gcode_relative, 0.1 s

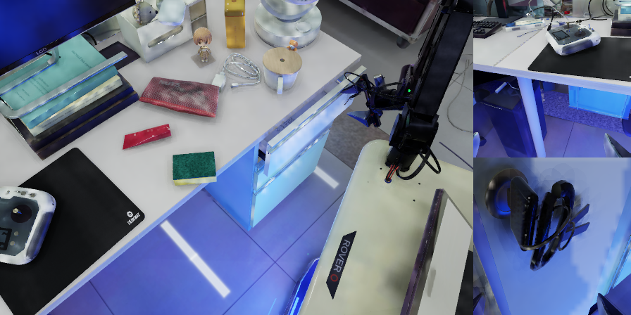R 164 -496 -77, 81 -5 -59, -57 19 -80, 73. L 235 301 121, 98 5 -19, 4 -100 -8, 87. Camera 141 270 724, 24 -47 -85, -89 -46 0

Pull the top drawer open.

T1 G91 G1 X-17.2 Y6.0 Z-0.1 A0.0 B0.0 C0.0 S70.1
